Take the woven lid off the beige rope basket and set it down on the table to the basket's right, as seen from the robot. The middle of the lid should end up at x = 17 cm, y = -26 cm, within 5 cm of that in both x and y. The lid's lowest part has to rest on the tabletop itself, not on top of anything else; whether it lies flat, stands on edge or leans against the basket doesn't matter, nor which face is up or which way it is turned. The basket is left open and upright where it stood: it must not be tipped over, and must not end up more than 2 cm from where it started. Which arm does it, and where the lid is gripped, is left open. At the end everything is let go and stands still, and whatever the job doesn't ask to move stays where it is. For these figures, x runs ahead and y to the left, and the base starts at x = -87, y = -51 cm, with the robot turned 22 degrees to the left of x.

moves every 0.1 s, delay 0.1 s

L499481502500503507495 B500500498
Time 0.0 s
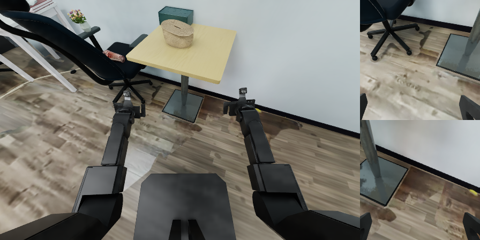C559 R575622354510550586599483498099e580602236 L434626354489553584599515503099e429602236

L499461505500507514495
L498444509503509518491
L497440512504509518494
L501442513504510517491
L500444512504510518494
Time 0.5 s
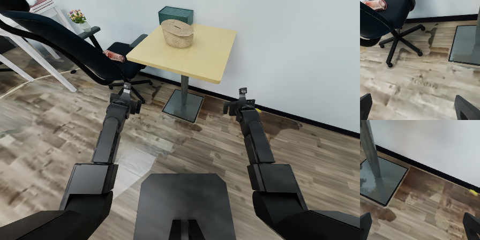C559 R575622354510550586599483498099e580602236 L432612354485554583592539491087e421598239

L499448511503509518492
L500449511503509518495
L500450511503510517492
L499452511503510517494
L498454511503509518491
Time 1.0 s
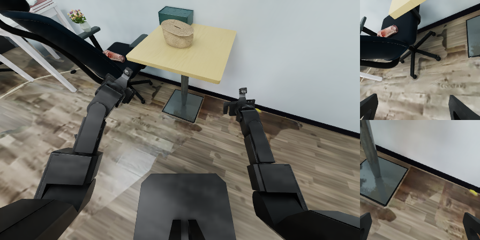C559 R575622354510550586599483498099e580602236 L431592359483550585573564476074e409590249

L500456511503509518494
L500458511503509517492
L499460511503509518495
L498462511502509518492
L498463511502509517494
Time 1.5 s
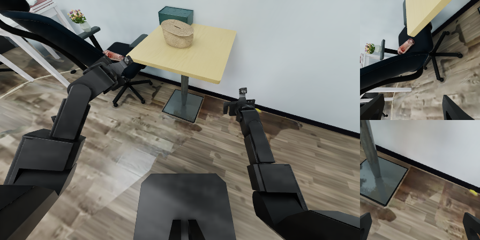C559 R575622354510550586599483498099e580602236 L430575363483545588545583467061e398578259

L498464511502509517491
L498467511502509518494
L498469511502508518492
L497472512501508518495
L498481508501505510500
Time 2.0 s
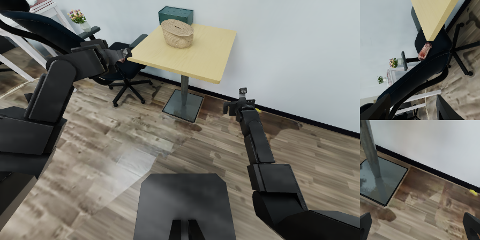C559 R575622354510550586599483498099e580602236 L429561368484539590512592462047e391566267

L498490504501501503500
hold
hold
hold
hold
B505499494
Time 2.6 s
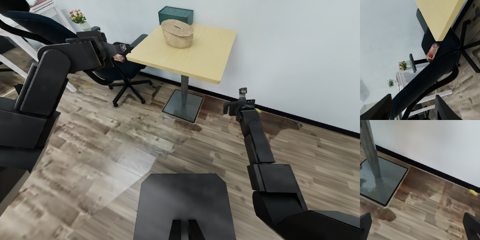C559 R575622354510550586599483498099e580602236 L429557370484537592506593463046e389561270

B509497488
B513496484
B517495481
B518494480
B518493480
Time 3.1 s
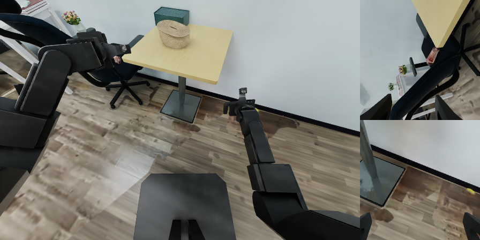C560 R580629351510550586599483499099e585609233 L433564366483537591506593463046e394568266

B518493479
B518493480
B518493480
B518494480
B519494480
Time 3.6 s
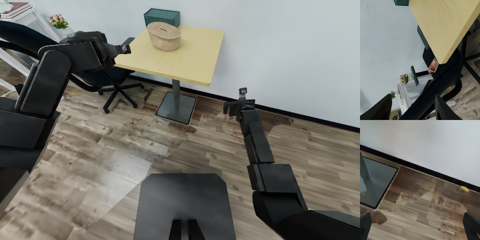C560 R577628351511550586599483498099e581608232 L430563367484537591505593463046e390567267

B519494480
B519493480
B518493480
B518493480
B518493480
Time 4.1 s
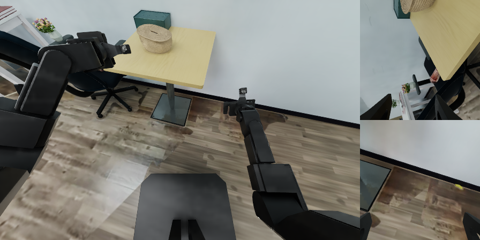C560 R576626351510550586599483498099e580606232 L429561366484537591506593463046e389565266

B518494480
B518494480
B519494480
B519494480
B519494479
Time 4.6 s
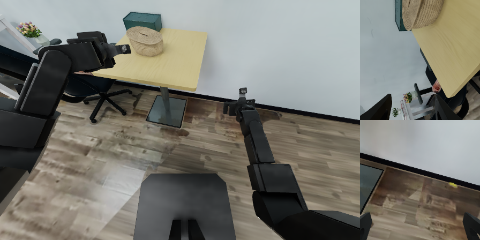C560 R577624352510550586599483498099e581604234 L430559368484537591506593463046e391563268

B519493479
B518493480
B518493480
B518494480
B518494480
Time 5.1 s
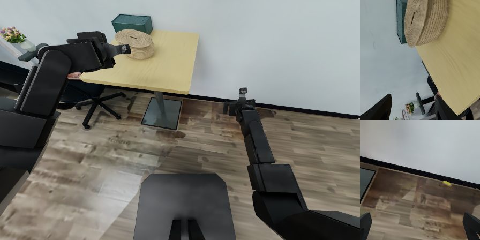C559 R576624355510550586599483498099e581604237 L430559371484537591506593463046e390563271

B519494480
B519494480
B519494480
B519494480
B518494480
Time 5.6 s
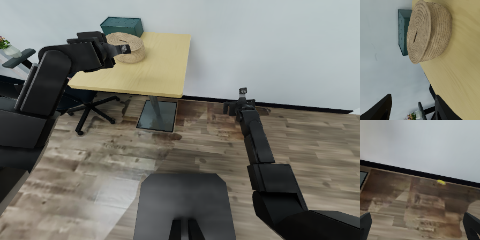C560 R579627352510550586599483499099e584607234 L432562367483537591506593463046e393566267

B518494480
B514495485
B510496491
B506498496
hold
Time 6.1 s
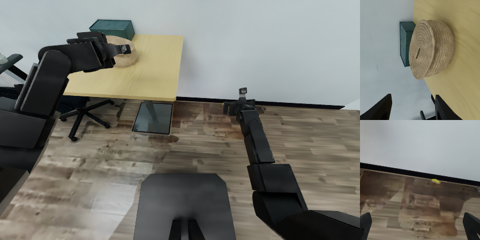C560 R577626353509550586599483499099e582606235 L430561367483537591506593463046e391565266

hold
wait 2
L499510511503498501500
L499520522507497503500
L503530524505497502500
L510538523503497501500
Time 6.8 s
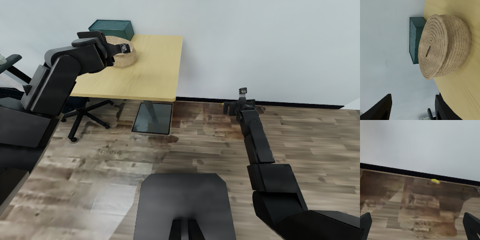C560 R576626353509550586599483499099e582606235 L426562373478528594504596473046e392566267

L509537525505497502500
L507535524504497501500
L505535523503496501500
L505531521504497502500
L506528518502498501500
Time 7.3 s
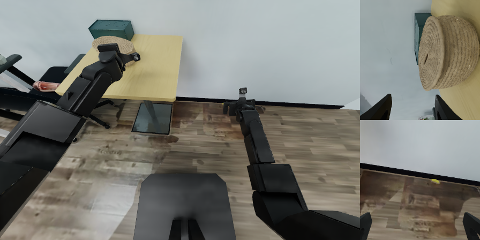C560 R576626353509550586599483499099e582606235 L426574384471515595500599485046e400572272

L505521514502498501500
L505514513
L506513511
L506510510
L507503510
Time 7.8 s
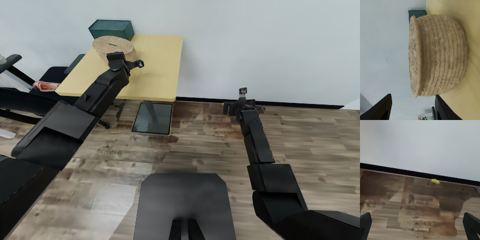C560 R576626353509550586599483499099e582606235 L425584390468513594499599486046e405574275

L508501510
L509501509
L508503509
L509502508
L510499506
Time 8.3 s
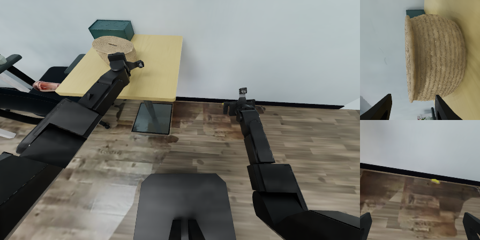C560 R576626353509550586599483499099e582606235 L424586393468513594499599486046e407574276

L511497504
L511496504
L511497503
L511496503
L509497502
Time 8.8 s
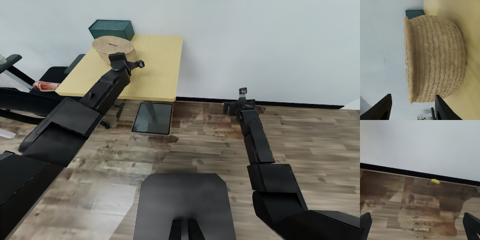C560 R576626353509550586599483499099e582606235 L425586393468513594499599486046e408574277

L504498501
L502498501
L501499501
L501499500
hold
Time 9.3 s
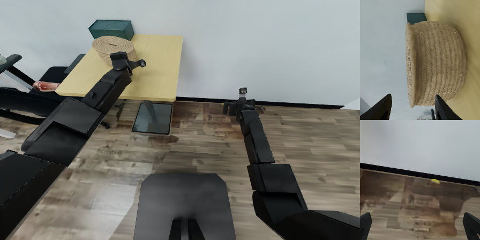C560 R576626353509550586599483499099e582606235 L426586394469513594499599487046e409574278

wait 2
L498501509
L495501517
L493501521500498500500
L491502519
L493506514
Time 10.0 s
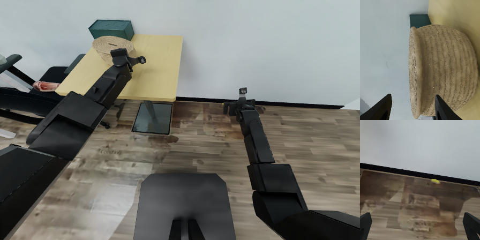C560 R576626353509550586599483499099e582606235 L426584400469511594500599488046e411572282

L493507510499498501500
L495505505499498501460
L498504502499499501460
L499502501500500500468
L499502501499500500489
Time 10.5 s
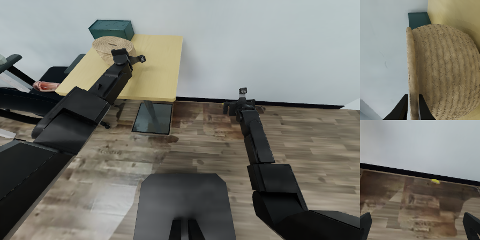C560 R576626353509550586599483499099e582606235 L424585403467511594499599488009e414571285

L498504500499500500494
L499504500499500500494
L499505499499499500494
L498495499501499500494
L499486499504500499494
L499477499506500499494
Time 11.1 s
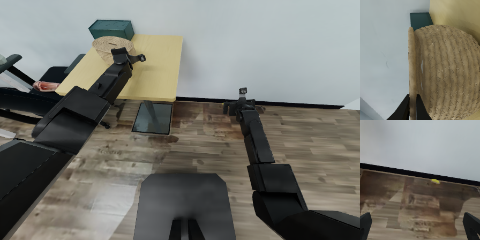C560 R576626353509550586599483499099e582606235 L424585404467510594499599489006e414571285

L498471499508500498494
L499476499506501499494
L496483499504500499495
L493487499503499500495
L492488499
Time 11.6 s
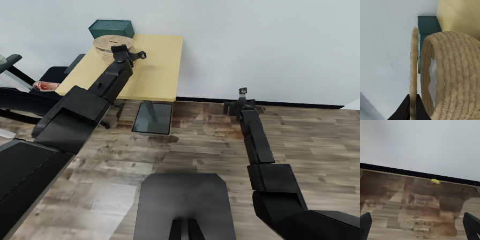C560 R576626353509550586599483499099e582606235 L426581404469506595500600493005e414571285

L493488499
L493488499
L493490500
L494494500
L497496500
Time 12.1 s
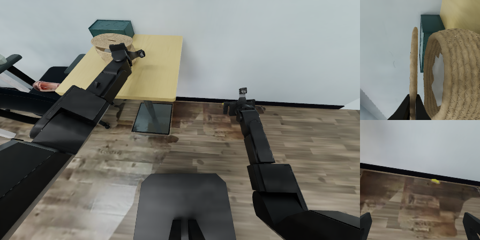C560 R576626353509550586599483499099e582606235 L425579404468505595500600495005e413570285

L498497500
L499497500
L499498500
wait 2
L516499500500507500495
L531499499499513500495
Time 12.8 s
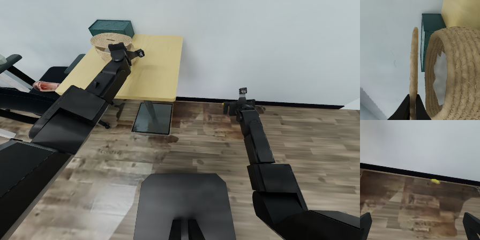C560 R576626353509550586599483499099e582606235 L425578404469504595500600495005e413570285

L534501497499513500495
L537504496499513500495
L540508496498515500495
L537508496498513500495
L537509495497513500495
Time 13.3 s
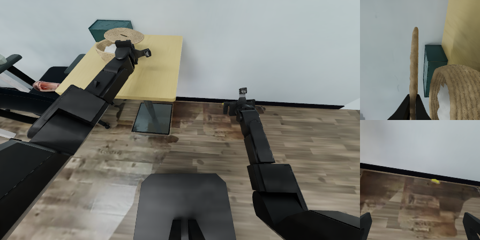C560 R576626353509550586599483499099e582606235 L440574404490503599500600497005e412570285

L542509495497515500495
L539508495498514500495
L540510495498515500495
L544510496498516500495
L536508497498512500495
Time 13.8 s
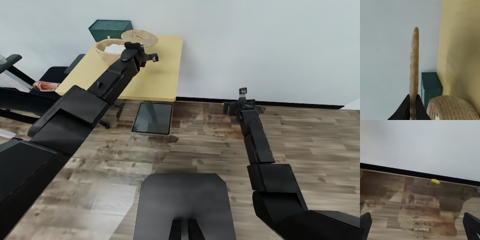C560 R576626353509550586599483499099e582606235 L455577402514506599497600494005e413570285

L533515499495510500495
L533525499493510500495
L526535499491506501495
L516538499490502502495
L510533499491500502495
